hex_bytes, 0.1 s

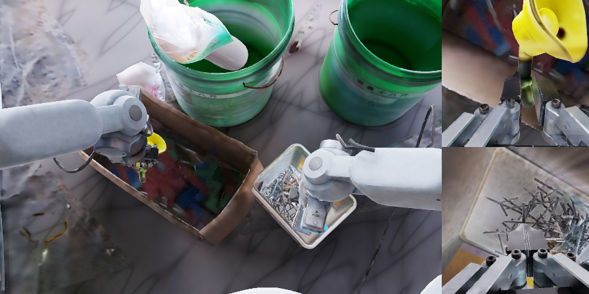R 193 1140 227, -1 100 0, -96 -1 29, 1. L -172 1037 297, -1 100 0, 100 1 -5, 11. Camera 1188, 0 95 32, 100 0 0

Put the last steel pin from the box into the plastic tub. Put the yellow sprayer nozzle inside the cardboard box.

7FC8057FD800800800FFF82F81A88580180C802FFF
